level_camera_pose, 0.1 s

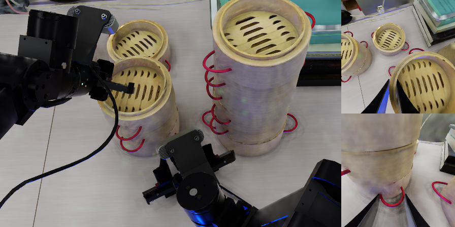R -60 702 338, -40 29 87, 91 -1 42, 41. L -171 579 420, 22 79 57, 94 -1 -35, 14. Camera 725, -8 86 51, 100 9 0
R485675334460529587591499542041 L457645355522579557594499465014

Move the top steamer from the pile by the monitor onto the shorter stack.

R485675334460529587591499542031 L457646355521580557594500466000
